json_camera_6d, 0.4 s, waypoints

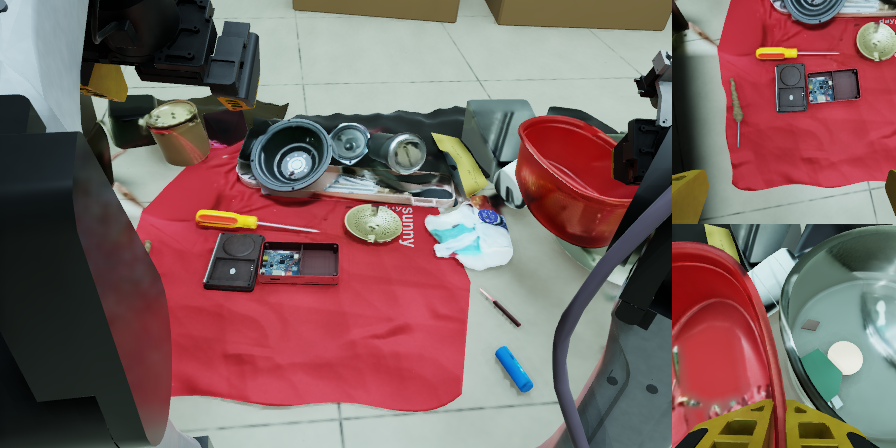R 347 -69 642, -7 6 100, 100 5 7, 3. L -140 -115 470, 0 33 94, 99 9 -4, 94. Camera 551, 3 -76 -66
{"right": {"position": [0.347, -0.069, 0.642], "rotation": [0.047, -0.997, 0.061, 0.996, 0.051, 0.070], "gripper": 0.003}, "left": {"position": [-0.140, -0.115, 0.470], "rotation": [0.100, -0.939, 0.329, 0.995, 0.093, -0.037], "gripper": 0.094}}

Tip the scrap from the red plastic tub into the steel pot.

{"right": {"position": [0.342, -0.068, 0.645], "rotation": [0.091, -0.994, 0.064, 0.991, 0.097, 0.094], "gripper": 0.000}, "left": {"position": [-0.140, -0.116, 0.470], "rotation": [0.100, -0.939, 0.328, 0.995, 0.093, -0.037], "gripper": 0.094}}
